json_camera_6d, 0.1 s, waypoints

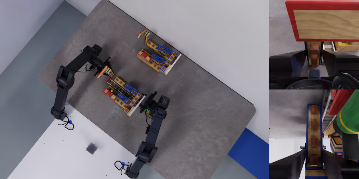R 37 46 1430, -68 -46 56, -61 79 -9, 31. L -164 -109 1496, 69 59 42, -62 78 -8, 31. Camera 1526, -1 -13 -99
{"right": {"position": [0.037, 0.046, 1.430], "rotation": [0.399, 0.408, 0.821, -0.610, 0.787, -0.094], "gripper": 0.031}, "left": {"position": [-0.164, -0.109, 1.496], "rotation": [0.372, 0.207, -0.905, -0.622, 0.779, -0.078], "gripper": 0.031}}

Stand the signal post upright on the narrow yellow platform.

{"right": {"position": [0.037, 0.046, 1.430], "rotation": [0.399, 0.407, 0.821, -0.610, 0.787, -0.094], "gripper": 0.000}, "left": {"position": [-0.166, -0.107, 1.493], "rotation": [0.375, 0.195, -0.906, -0.621, 0.779, -0.089], "gripper": 0.000}}
